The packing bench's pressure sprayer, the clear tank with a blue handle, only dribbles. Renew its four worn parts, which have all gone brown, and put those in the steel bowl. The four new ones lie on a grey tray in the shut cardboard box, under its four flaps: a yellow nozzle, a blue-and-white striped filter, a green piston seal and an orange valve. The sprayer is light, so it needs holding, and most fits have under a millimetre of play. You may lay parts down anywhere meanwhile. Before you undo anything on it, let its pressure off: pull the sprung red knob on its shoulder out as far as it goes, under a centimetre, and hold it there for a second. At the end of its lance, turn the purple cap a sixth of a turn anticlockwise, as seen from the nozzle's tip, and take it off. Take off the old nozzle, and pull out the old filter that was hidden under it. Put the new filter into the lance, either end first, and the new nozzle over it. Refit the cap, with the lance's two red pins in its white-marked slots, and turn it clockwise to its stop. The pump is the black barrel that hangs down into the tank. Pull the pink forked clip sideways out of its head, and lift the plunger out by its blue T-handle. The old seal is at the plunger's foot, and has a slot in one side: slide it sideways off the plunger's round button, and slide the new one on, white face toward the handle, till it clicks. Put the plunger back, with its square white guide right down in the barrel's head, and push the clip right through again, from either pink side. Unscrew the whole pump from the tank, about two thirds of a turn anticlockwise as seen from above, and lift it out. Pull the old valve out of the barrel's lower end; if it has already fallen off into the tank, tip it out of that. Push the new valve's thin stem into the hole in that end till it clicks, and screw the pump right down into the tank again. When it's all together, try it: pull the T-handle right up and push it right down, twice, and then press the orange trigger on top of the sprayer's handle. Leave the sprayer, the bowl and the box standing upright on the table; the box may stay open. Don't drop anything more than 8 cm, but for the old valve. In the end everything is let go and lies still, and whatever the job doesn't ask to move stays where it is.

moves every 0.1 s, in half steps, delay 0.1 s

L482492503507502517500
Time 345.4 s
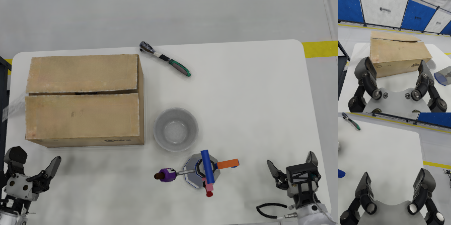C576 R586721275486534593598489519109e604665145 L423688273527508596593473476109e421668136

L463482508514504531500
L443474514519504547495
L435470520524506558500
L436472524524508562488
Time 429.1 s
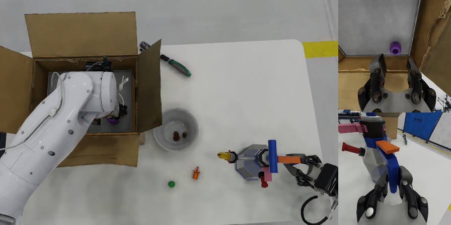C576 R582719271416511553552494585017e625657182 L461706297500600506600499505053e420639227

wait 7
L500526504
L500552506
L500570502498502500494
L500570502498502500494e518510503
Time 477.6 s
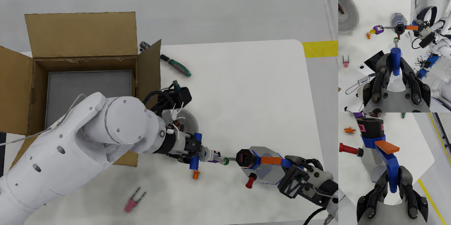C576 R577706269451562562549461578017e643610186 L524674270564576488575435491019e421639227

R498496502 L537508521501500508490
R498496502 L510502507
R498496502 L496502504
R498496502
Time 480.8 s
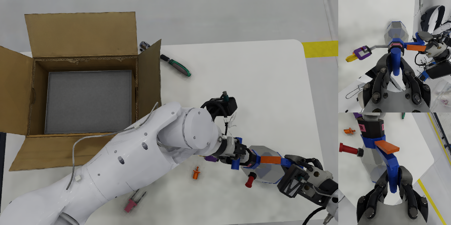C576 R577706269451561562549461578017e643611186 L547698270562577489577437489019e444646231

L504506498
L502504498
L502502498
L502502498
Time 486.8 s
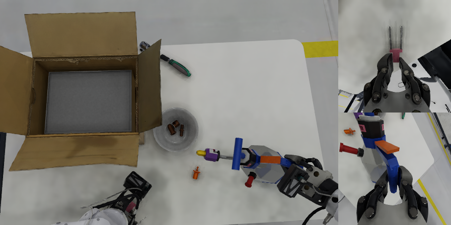C576 R577706269451561562549461578017e643611186 L474735234511598514582499443015e399644206

L623448512495492490490
L625450515493488487490e573544541
L627450519493484480490e569552521
L629450515492480471490
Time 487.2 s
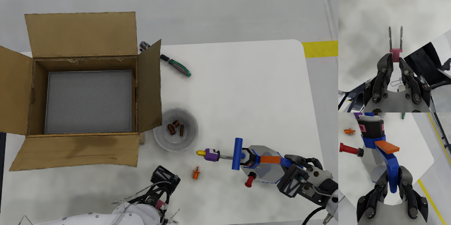C576 R577706269451561562549461578017e643611186 L500725236520598510585488449015e411651213

L625446517490476463490
L627444517489474457490
L623442516487472451490
L625440515486470447490e560580436
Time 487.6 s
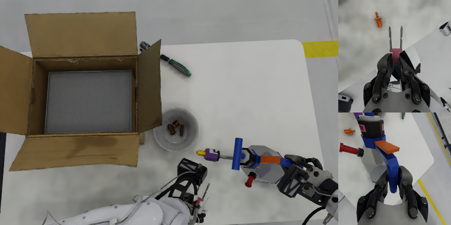C576 R577706269451561562549461578017e643611186 L526713238546589509585460467015e423662210

L612446510483470455490e568574438
L600450505482472463490
L563468520489484479490
L534486532495492492490
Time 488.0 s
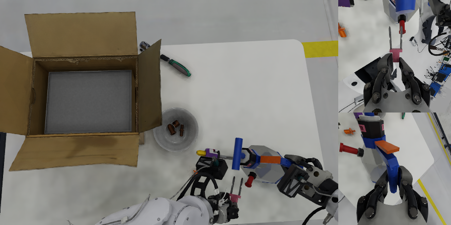C576 R577706269451561562549461578017e643611186 L546704240565575510575436485015e434672202

L510498529
L503498510
hold
hold
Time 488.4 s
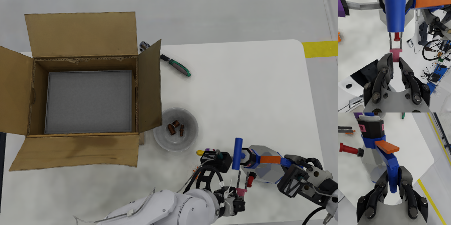C576 R577706269451561562549461578017e643611186 L547704243565575510576436487015e437673203

hold
hold
L503498510506496498490
L505496520512490499490
L503498510508494499490
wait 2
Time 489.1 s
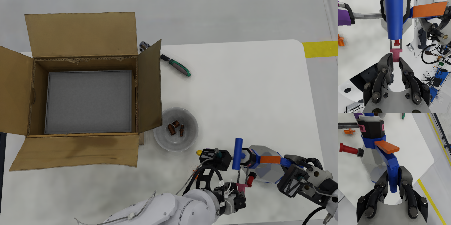C576 R577706269451561562549461578017e643611186 L547703246566574517576436487015e437673202

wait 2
L500500500498500500490
L500500502496500498490
L500502506
L501502512
L503502512
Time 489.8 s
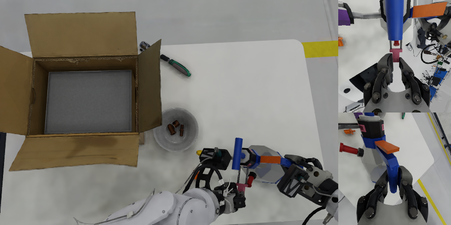C576 R577706269451561562549461578017e643611186 L547704246566573516575435488015e438674202

L503500514e514504497
L501500510e510504495
L502500504
hold
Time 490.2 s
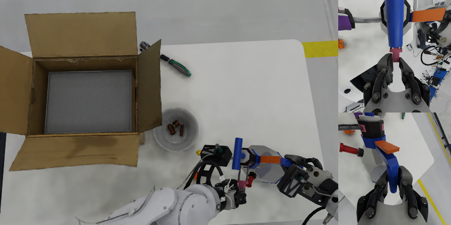C576 R577706269451561562549461578017e643611186 L548704248566573516575435488015e439674202

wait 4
L501498510500498502490
L505496518
L504496526
L502500528
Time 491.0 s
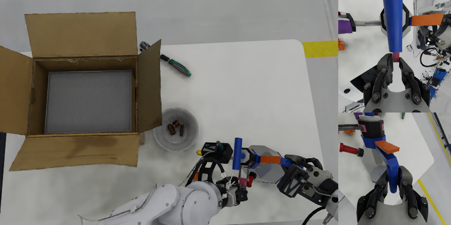C576 R577706269451561562549461578017e643611186 L549703251566574516575435489015e441673203

L502500528
L504500526
L504500528e522500505
L504498528e524500504
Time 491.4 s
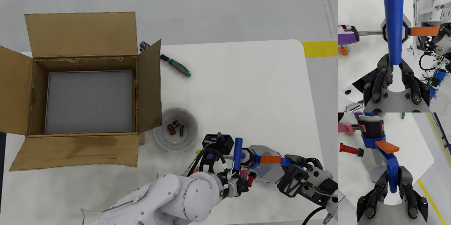C576 R577706269451561562549461578017e643611186 L549703256565574516576436488015e443672205

L503498518
L500500506
hold
hold
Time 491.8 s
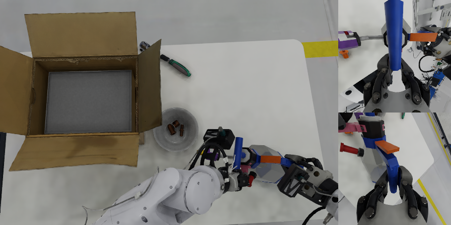C576 R577706269451561562549461578017e643611186 L550703258566574516575435489015e445672205

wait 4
L500500500
L500500500500500500519
L500500500500500500519
L500500498500500500515
hold
hold
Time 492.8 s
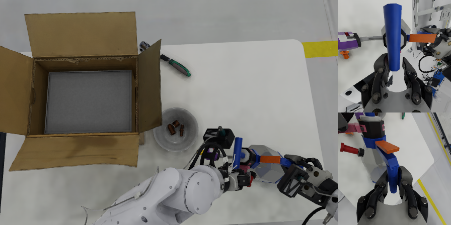C576 R577706269451561562549461578017e643611186 L550703258566574517575435489031e444672205

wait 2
L474472492
L449442485
L443426488506506498500
L449428490512512499500e456490499
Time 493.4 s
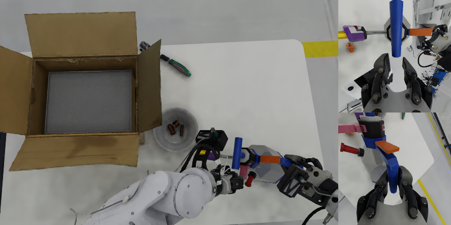C576 R577706269451561562549461578017e643610186 L542695255566574516575436487031e438671206

R498488500498490498490 L468450494530528500500e464490502
R494476500496480496490 L490468497546544499500
R492474503500470494490 L498486498550550503500
R492482503505464492490 L500490500548550507500
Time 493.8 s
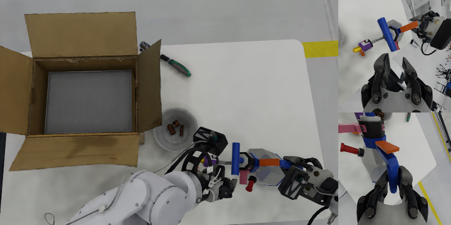C576 R575703268444564553537462585017e643609186 L538688255570570517567445450031e430668207

R492494497503462492490 L500494498547552509500
R488496497503462492490 L500494500547552509500
R492500503504476496490 L498498500547552511505
R495504510504490500490 L496498500545552511505
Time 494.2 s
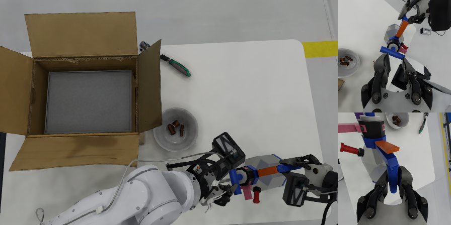C576 R573704266436567539512459591017e643613186 L538686254571569514543473414032e425662212

R500510506 L496500500545552513505
R500510504 L496502502545552513500
R500506502 L498504500543554513500e497478520
R498502502 L496506500543554513500e499480516
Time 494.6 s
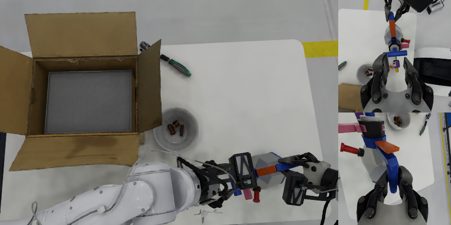C576 R573706267435566538511459590017e642617185 L538686254570571509506506400037e423656217

L498506502545552511500
L498506500545552509500
L496510500545552509505
L498510502547550509505
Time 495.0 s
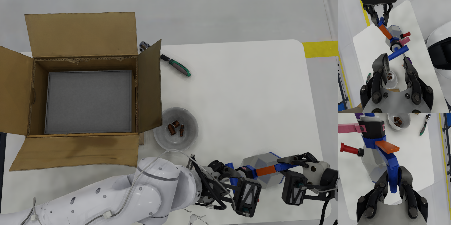C576 R573706267435566538511459591017e642617185 L538687254568573507468538413038e422652220

L500512502547548509500
L500514500549548509500e486452525
L500516500551546510500e482436531
L498518502555546510500
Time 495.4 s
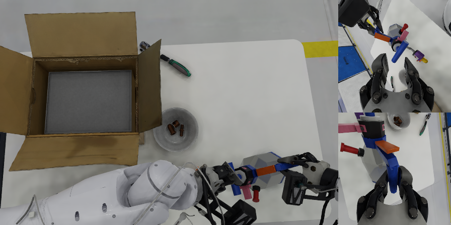C576 R573706267435566538511459590017e642617185 L538689255567574511441562448041e420646224

L500516498548540507500
L500514496540532507500
L500508498522516503500
L498504496506504500500e497482508
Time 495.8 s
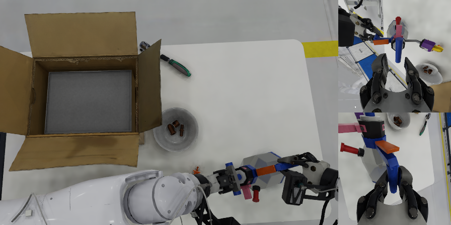C576 R573706267435566538511459590017e642617185 L538692255567573517430569481041e419638227

Le500486506
hold
hold
hold
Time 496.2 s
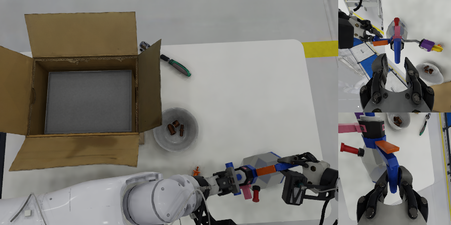C576 R573706267435566538511459590017e642617185 L538692255567572517430569481041e419637228

hold
L514516505
L528534508
L532546508500502500490
L530548508500502502490
L518530505500502502462
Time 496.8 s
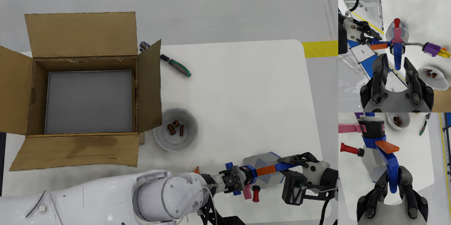C576 R573706267435566538511459590017e642617185 L544699257567572518430569483033e423639229

L506512500498500500467
L500504500498500500480
L500502500500500500482
L500502500500500500482
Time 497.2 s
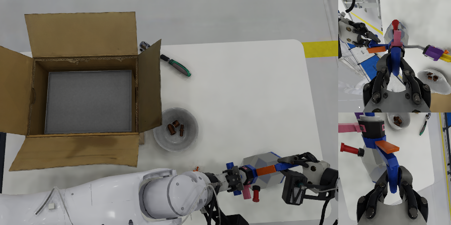C576 R573706267435566538511459590017e642617185 L545700256567572517430569483019e426641229

L500502500500500500482
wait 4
L500502500486484497490
L500500500472470494490
L498498500455452489490
L498498502443438484490
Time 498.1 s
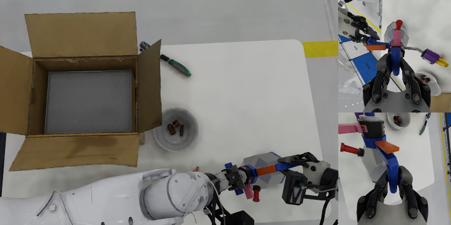C576 R573706267435566538511459590017e642617185 L545700256567572517440566456019e426647226

L498498500437432484490
L498498502437432484490e513558459
L498498502437432484490e517550461
L498498502437430484490
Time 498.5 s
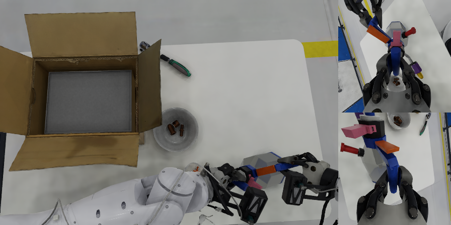C576 R573706267435566538511459591017e642617185 L544700256567572517481539410019e428659217

L498498502435430484490
L498498502435430484490
L498498502435430484490
L498498502437432484490
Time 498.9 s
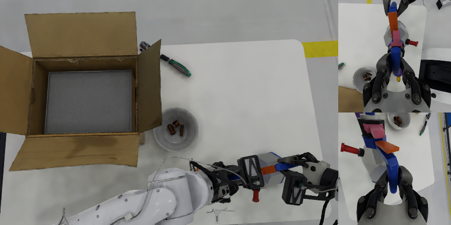C576 R573706267435566538511459591017e642617185 L544700256567572517532492406019e433667209

L498498502439434484490
L496500502439434484490e539536453
L498500500453448487490e533528460
L498500500465462490490
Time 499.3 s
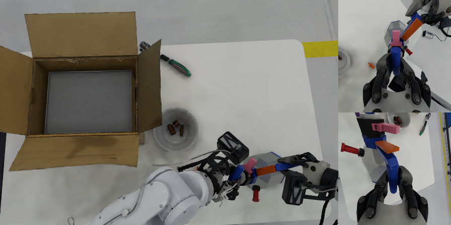C576 R573706267435566538511459590017e642617185 L544700256567572517565454439019e439674202

L498498500482482495490
L498498500494496500490
L500500500
hold
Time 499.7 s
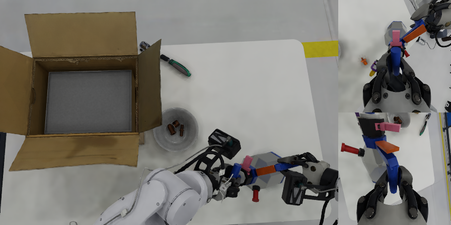C576 R573706267435566538511459591017e642617185 L544700256567572517568448448019e441675200

hold
hold
Le481488519
Le463472538
Le457464547
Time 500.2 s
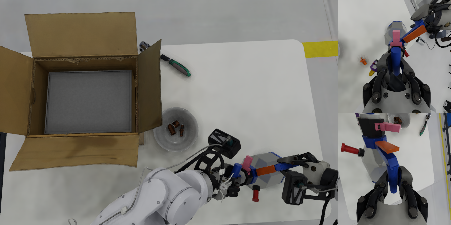C576 R573706267435566538511459591017e642617185 L544700256567572517568448449019e439673203

Le457458549
Le456450553
L496502502e456442557
L494504502e458436559
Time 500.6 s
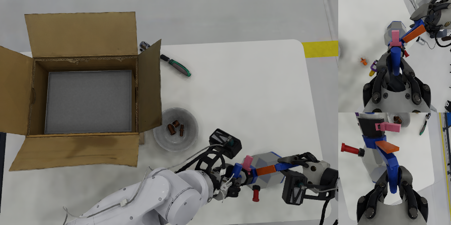C576 R573706267435566538511459590017e642617185 L544700256567572517568448448019e433666211

L494504502e460430559
L492504501e466426558
L492504503e470422556
L490504503e474418554
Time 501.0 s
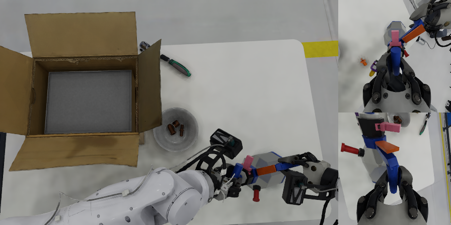C576 R573706267436566538511459590017e642617185 L545699256568572516567448447019e428654221

L488506505e478414553
R496498498 L485506507e485412549
R496498498 L481508509500494502490e489412545
R494498498 L479508511500494502490e493410542
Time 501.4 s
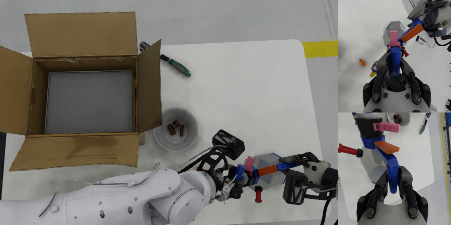C576 R574706267436567538511459590017e642617185 L546699255569571516566448447019e427643228

R494498498 L477508512498492504490e499410538
R494498498 L477508512498492506490e506408534
R492498497 L475508516500492506490e510408531
R492498497 L471510520500490504490e512408527
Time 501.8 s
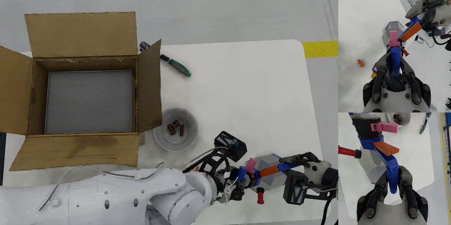C576 R574706267436567538511459590016e642617185 L548699253570570513564447445019e430628235

R492498497500500502485 L464512530500486506490e515408521
R492498497500500502485 L464512532500486506490
R492498497500500502485 L464512534500486506490
R492498497 L464510534500484506490
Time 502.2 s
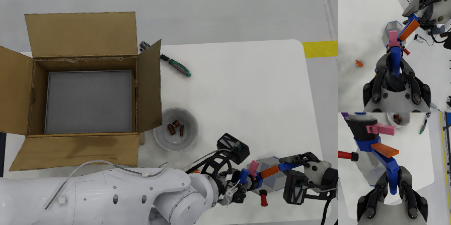C576 R574706267436567538511459590016e642617185 L548699253570570513564447444019e432621237

R492498497 L464510534500484506490
R492498497 L464510534500484506490
R492498497 L464510534500484506490
R492498497 L464510534500484506490
R492498497 L464510534500484506490
R492498497 L464510534500484506490
R492498497 L462510533500484506490
R492498497 L462510533500484506490
R492498497 L464510534498482506490
R492498497 L464510534498482506490
R492498497 L500500500500500500490
R492498497
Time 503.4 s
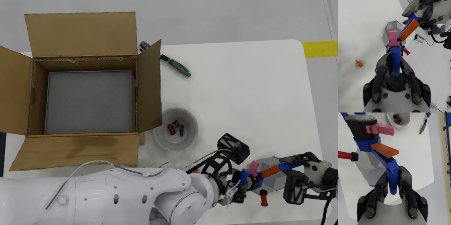C576 R575706267437567539511459590016e642617185 L551698249571570509560447440019e433621238

R490498495 L487504511498492502490
R490496497 L465508540500482504490
R490496497 L465508542500482504490
R490494497 L465508544500482504490e478498495
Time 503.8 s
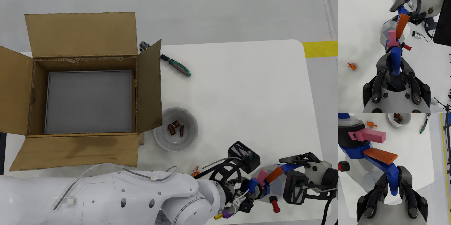C576 R575706267437567538511459590016e642617185 L552698247572569507558446439019e435621238

R490494499 L457508549500478506490
R490494499 L450510557498474506490e484462501
R490496499 L444512562499472508490e486454503
R492496499 L437516570501472510490
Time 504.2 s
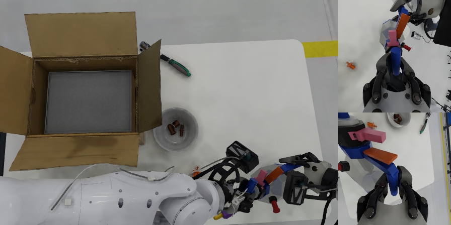C576 R574706267436567539512459590016e642617185 L552697247572569508559445441019e433622237

R494498498 L433518574501470510490
R496498498 L431518577501470512490
L428520579503468512490
L426520579503468512490
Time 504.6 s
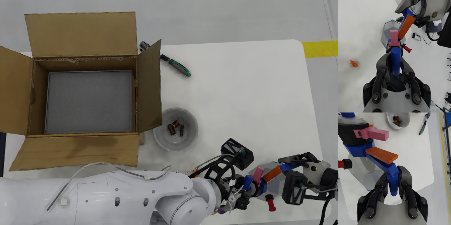C576 R573705267435566539512459590015e642617185 L549698250571570511562445444019e432621237

L424520579501468512490
R504504500 L425520577501468512490
R506504500 L431518571503472510490
R508504501 L435518566503474510490
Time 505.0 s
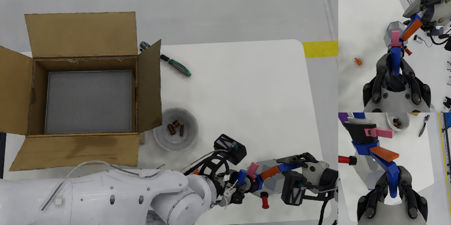C576 R572705267435565538512459590014e642617185 L546698253570570514566446447019e431621237

R508506501 L440516562501476510490
R506506500 L442516562501476510490
R506504500 L442516562501476510490
L442516562503476510490
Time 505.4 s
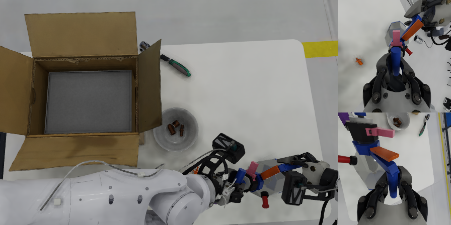C576 R573705267435566538512459590015e642617185 L544699255568571516567446449019e430621237

L455512547501482508490
L461510539502484506490
L472508528502488504490
L481508519500492504490
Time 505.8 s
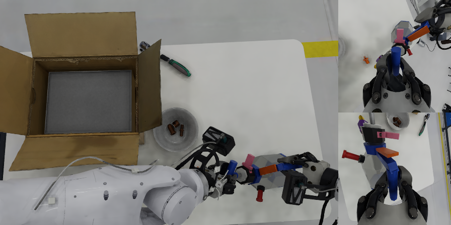C576 R573705267435566539512459590016e642617185 L541700258566572520571448452020e429619237

L483506517500494504490
L483506517500494504490
L483506517500494504490
L483506515500494504490
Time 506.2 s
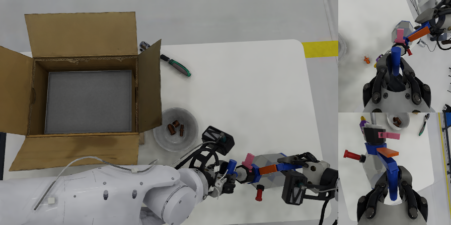C576 R573705267435566539512459590016e642617185 L541699258566572520571448452020e429619237

L483506515500494502490
L483508515500492502490
L483508515500492504490
L485506515500494504490
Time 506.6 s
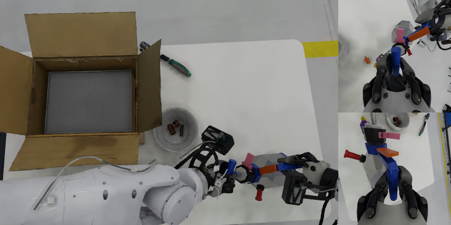C576 R573705267435566539512459590016e642617185 L541700258566572520571448452020e429619237

L485506515500494504490
L483506515500494504490
L483506515500494502490
L485506515500494502490
L485506515500494504490
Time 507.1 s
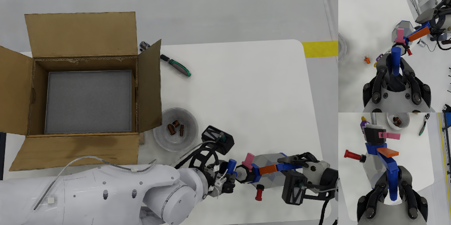C576 R573705267435566539512459590016e642617185 L541699258566572520571448452020e429619237

L485506515500494504490
L485506515500494504490
L485506515500492502490
L485506515500492502490
R502500500498500502490 L489506515500494504490
R504500500 L495504516498498504490
R508498503499500508490 L505502518498500504490
